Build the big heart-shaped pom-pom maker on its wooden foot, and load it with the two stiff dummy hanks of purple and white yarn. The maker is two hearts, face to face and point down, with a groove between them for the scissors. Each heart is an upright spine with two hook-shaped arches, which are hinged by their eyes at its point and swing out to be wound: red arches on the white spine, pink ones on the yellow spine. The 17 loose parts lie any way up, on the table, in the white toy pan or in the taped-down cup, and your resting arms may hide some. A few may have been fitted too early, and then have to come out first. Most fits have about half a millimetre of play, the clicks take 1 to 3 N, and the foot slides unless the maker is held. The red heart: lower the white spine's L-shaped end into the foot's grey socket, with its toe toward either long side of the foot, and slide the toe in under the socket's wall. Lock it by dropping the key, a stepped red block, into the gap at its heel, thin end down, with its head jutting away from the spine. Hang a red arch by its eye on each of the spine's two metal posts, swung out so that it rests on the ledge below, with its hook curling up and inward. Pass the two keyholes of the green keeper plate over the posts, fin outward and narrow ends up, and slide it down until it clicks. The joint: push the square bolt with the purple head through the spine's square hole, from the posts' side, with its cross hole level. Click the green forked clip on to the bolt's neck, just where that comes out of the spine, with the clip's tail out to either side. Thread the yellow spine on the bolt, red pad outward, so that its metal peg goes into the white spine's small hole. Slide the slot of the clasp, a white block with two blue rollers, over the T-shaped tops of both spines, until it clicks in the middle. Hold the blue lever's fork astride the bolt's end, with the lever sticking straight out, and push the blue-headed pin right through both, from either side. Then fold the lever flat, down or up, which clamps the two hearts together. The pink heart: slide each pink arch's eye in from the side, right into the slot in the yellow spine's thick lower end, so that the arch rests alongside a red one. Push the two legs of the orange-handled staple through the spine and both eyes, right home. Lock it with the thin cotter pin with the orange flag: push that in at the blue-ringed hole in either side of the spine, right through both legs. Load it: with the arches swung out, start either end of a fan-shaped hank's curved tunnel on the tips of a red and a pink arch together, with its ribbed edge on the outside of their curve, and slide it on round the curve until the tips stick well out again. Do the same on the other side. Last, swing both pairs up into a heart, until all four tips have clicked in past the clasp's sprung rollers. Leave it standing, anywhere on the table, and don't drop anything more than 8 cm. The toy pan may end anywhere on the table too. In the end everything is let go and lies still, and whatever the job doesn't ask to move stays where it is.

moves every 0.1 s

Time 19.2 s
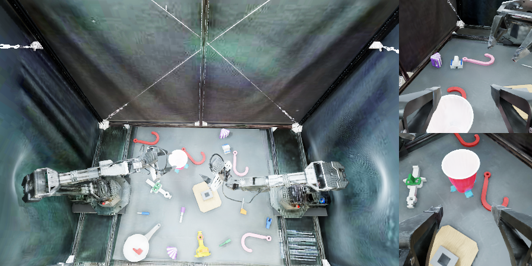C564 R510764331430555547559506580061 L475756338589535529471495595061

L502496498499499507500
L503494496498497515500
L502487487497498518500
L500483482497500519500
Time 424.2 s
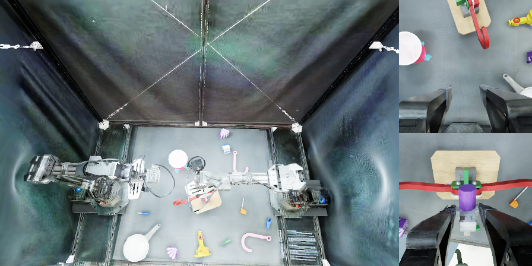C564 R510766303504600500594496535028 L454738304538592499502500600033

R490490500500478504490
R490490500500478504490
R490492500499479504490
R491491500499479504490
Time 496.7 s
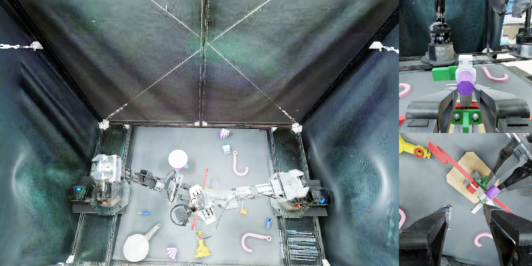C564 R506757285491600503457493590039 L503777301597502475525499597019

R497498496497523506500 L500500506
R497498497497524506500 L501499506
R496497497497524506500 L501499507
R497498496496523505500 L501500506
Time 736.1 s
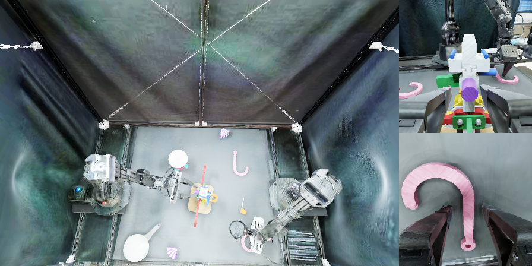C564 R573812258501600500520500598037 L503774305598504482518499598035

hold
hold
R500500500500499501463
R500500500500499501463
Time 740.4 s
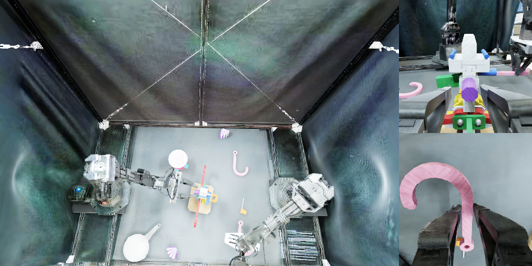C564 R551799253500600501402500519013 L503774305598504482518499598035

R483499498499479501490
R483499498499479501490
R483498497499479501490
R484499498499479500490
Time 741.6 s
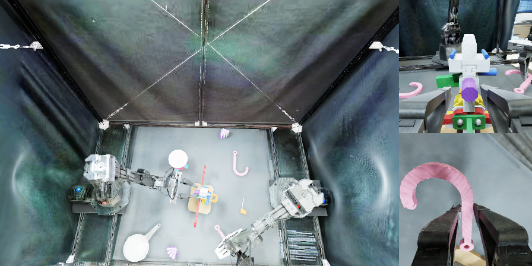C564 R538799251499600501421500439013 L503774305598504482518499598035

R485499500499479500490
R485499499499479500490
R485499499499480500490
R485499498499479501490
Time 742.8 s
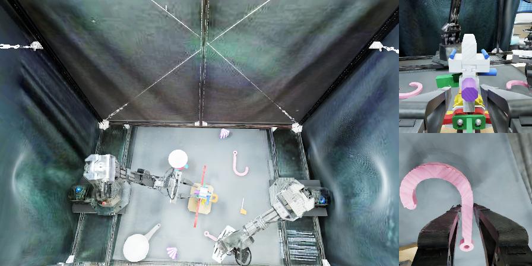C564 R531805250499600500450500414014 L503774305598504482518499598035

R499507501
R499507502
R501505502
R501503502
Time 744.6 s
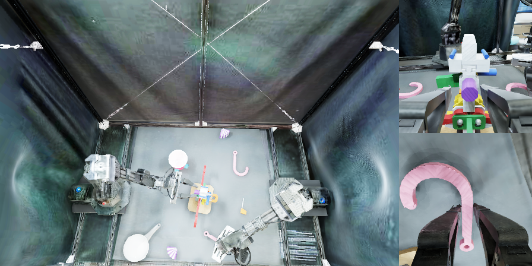C564 R531807251499600501450500414014 L503774305598504482518499598035

hold
R500501500
R500504500
R500506500
R500508500
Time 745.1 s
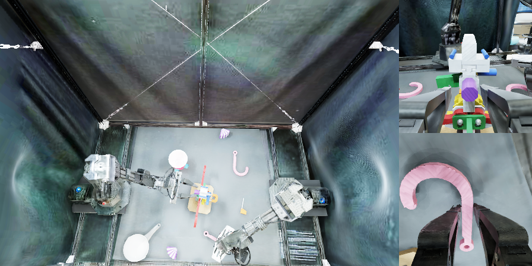C564 R531808251499600500450499414014 L503774305598504482518499598035

R501509501
R501509501
R501506501
R500504501
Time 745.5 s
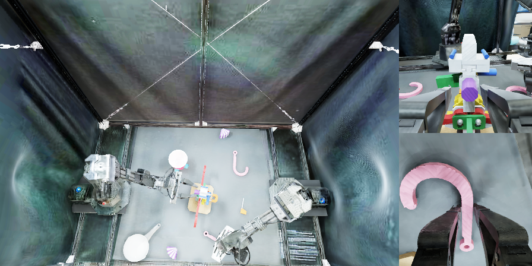C564 R531810251499600500450499414014 L503774305598504482518499598035

R501503501
hold
R501502501
R501502500
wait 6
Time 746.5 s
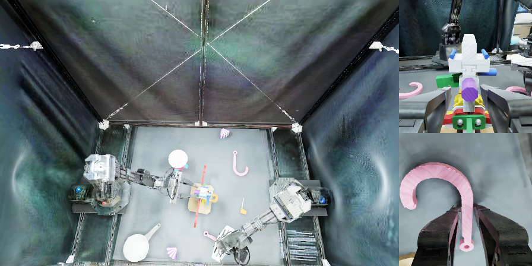C564 R531811251499600500450500414014 L503774305598504482518499598035

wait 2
R499500501
R499500500501500500516
R499499500500500500516
R498498499500500500513
R498498499
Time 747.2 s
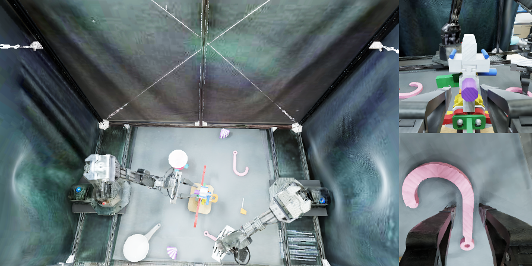C564 R531811251500600501450501413028 L503774305598504482518499598035

R498498499
R497498499
R498498499
R497498499
R497498499
R497498499
R498498499
R498499499
R498499499
R498499499
R498499499
R498499499
R498499499
R498499500
hold
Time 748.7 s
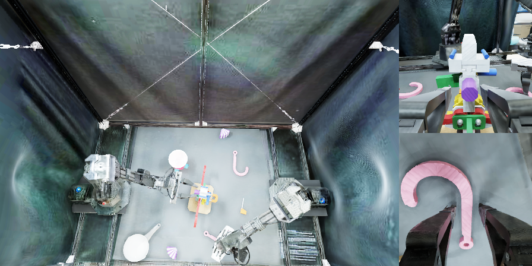C564 R531811251500600501450501413028 L503774305598504482518499598035

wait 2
R499483499
R499467499
R498459503499505502500
R497457506498510503500
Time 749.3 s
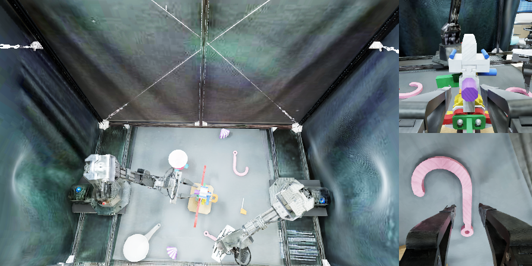C564 R531803252500600501447501415028 L503774305598504482518499598035

R497462511498516504500
R497466515498520504500
R498469517498522505500
R499471518497522504500
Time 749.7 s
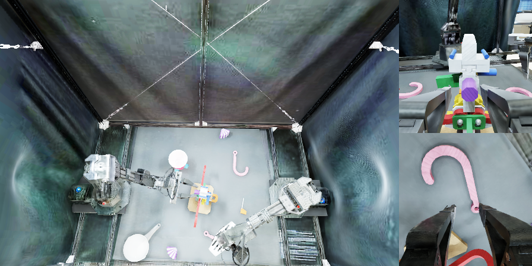C564 R529792256496600499428496430028 L503774305598504482518499598035

R501472519497522504500
R503473519497522503500
R505474519497522503500
R506475519497522503500
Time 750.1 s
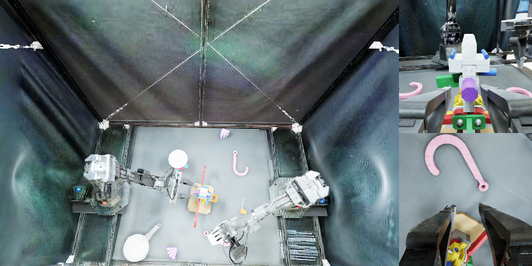C564 R529784262492600497414491450028 L503774305598504482518499598035

R506476519497522503500
R507477519497522503500
R508478519497522502500
R508478519497522503500
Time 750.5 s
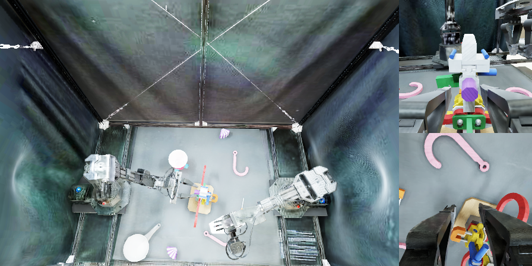C564 R530774269487599496403486479028 L503774305598504482518499598035

R508478519496522503500
R509479519496522503500
R510480519496522502500
R511481517496522502500
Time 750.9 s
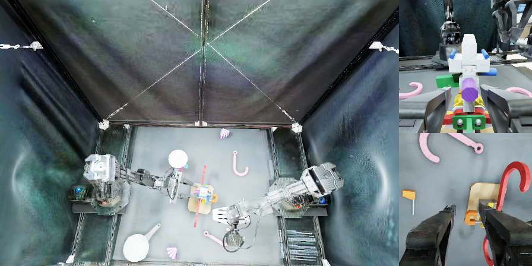C564 R532766276482598496402482508028 L503774305598504482518499598035

R511481517496522502500
R511482516496521503500
R512483517496522503500
R512483517495522503500
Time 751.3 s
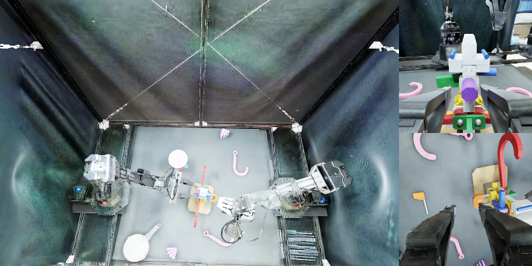C564 R535760281478597496407480531028 L503774305598504482518499598035

R513484517495522502500
R513485516495522502500
R514486515495522502500
R514487515495521502500
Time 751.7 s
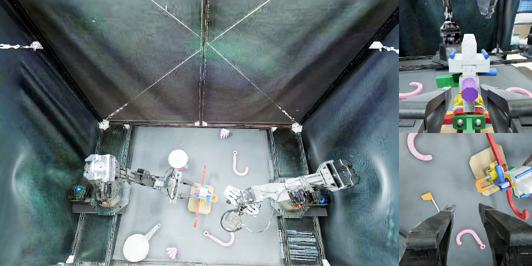C564 R539753287473596496422481560028 L503774305598504482518499598035

R514487515495521503500
R514488515494522503500
R515488514494522502500
R515489514494521502500
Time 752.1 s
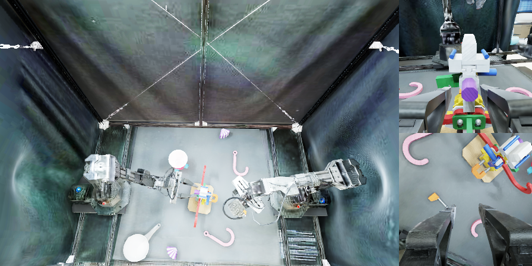C564 R544747293468595497442483579028 L503774305598504482518499598035

R515490513494521502500
R515490512494522503500
R516492512493522502500
R516492512493521502500
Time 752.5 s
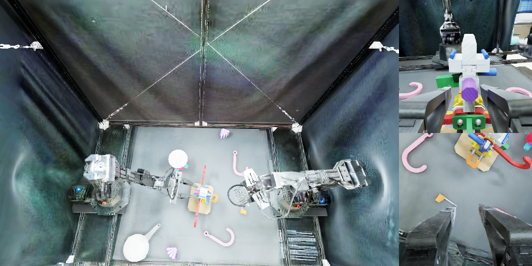C564 R549742297463593498466489593028 L503774305598504482518499598035

R514493511494519502500
R512496509495517502500
R510498506496514501500
R506501505497509500500
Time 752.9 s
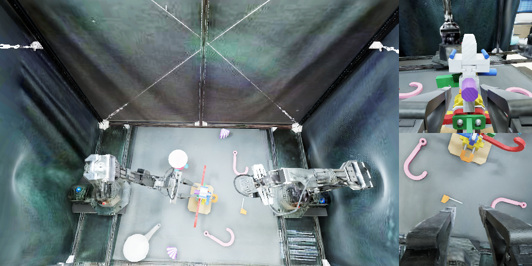C564 R554739300460592499485494599028 L503774305598504482518499598035

R504502504498507499500
R504502504498508500500
R505501504497508500500
R505501504497508500500
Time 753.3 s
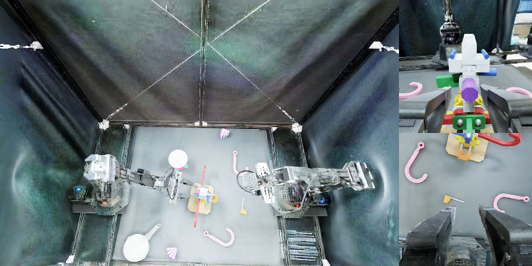C564 R556737302458591500493497600028 L503774305598504482518499598035

R505501505497509500500
R503502503498506500500
R501504502499503499500
R499505501
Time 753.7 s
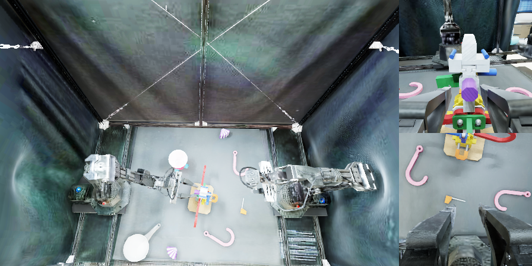C564 R557736303457590500499499600028 L503774305598504482518499598035

R499506500
R498506500
R499506500
R498505500
R498506500
R498505500
R498506500
R498505500
R498506500
R498506500
R498506500
R498504500
R498502500
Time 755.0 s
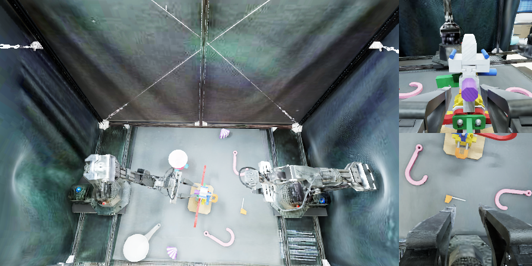C564 R557737303458591500499500600028 L503774305598504482518499598035

R499502500
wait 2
L485500503
L470500506
L473498507
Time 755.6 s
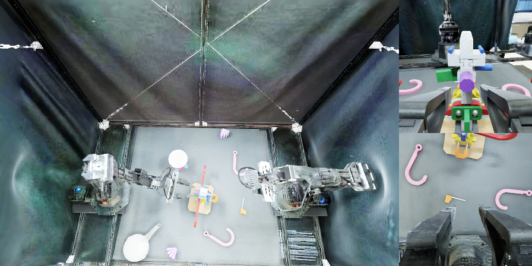C564 R557738303459591500500500600028 L498775305598504481519499598035

L478483506497501497509
L480470503494504496509
L484453505493506495505
L490442506494507495500
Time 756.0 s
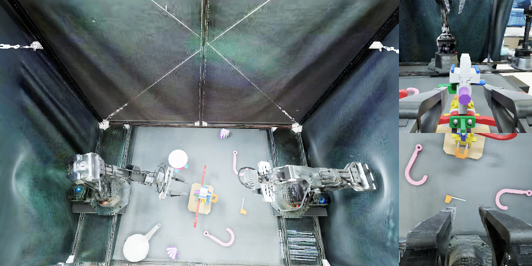C564 R557738303459591500500500600028 L492763306597498475525506597043

L497438511500503498500
L503438517505499500500
L511440526508492502500
L517444533510486503500
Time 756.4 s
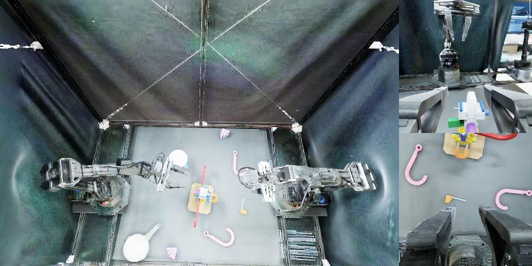C564 R557738303459591500500500600028 L494742312598499478522502598043

L522450536510481505500
L524453534509480506500
L526463524506481509500
L528472517504483512500
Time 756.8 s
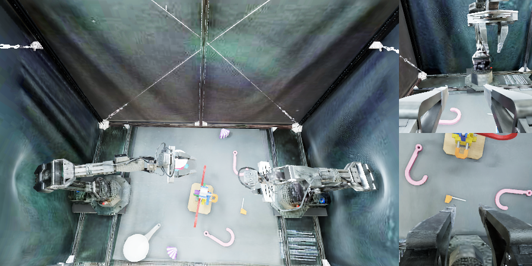C564 R557738303459591500500500600028 L503728324599510502498493600043

L528488501503488516500
L528501490502491519500
L524512478501497520500
L520519471500501520500
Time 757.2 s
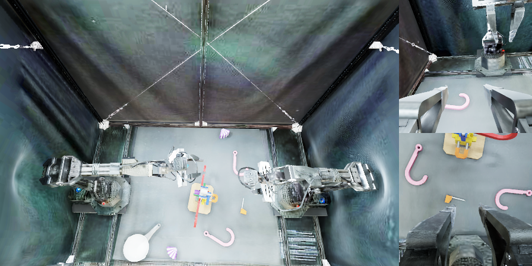C564 R557738303459591500500500600028 L511729320594532512492487599043

L515516474497502515500
L512516473498503513500
L510517470500505513500
L510518469501506513500
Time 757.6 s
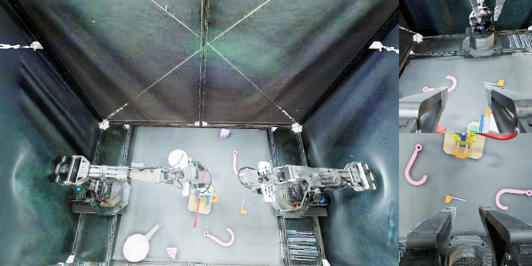C564 R557738303459591500500500600028 L515736312588548509497488599043

L508519467500507513500
L507519466500508512500
L506519465500508512500
L505520464500508511500
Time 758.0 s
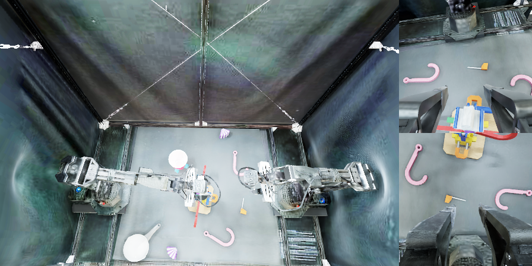C564 R557738303459591500500500600028 L517746300578563500509488599043

L503520464501509511500
L503520463501510511500
L502511475500507507500
L502511475500507506500
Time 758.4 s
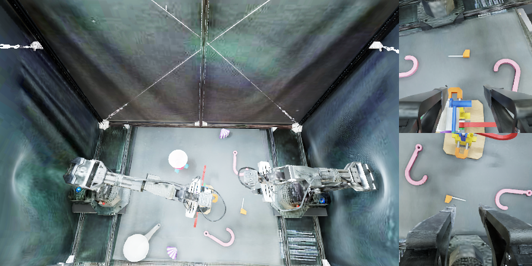C564 R557738303459591500500500600028 L517754289568573494520490597043

L501515472500508507500
L501520466500510508500
L500513473500507506500
L500513474500507505500
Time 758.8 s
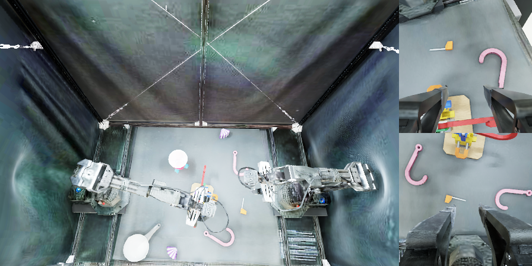C564 R557738303459591500500500600028 L517761280560579488530492595043

L501517472500508506500
L500521468500510507500
L500514475499508505500
L501515477499507504500
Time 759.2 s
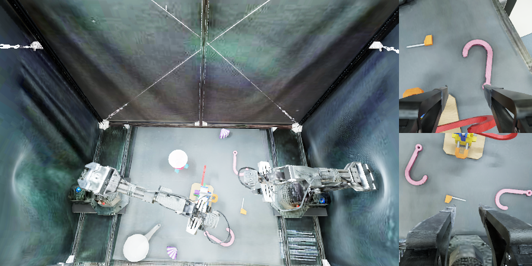C564 R557738303459591500500500600028 L516770272552584482539495592043

L502520476499507505500
L501526471500508506500
L501516478500506503500
L503517481499505502500
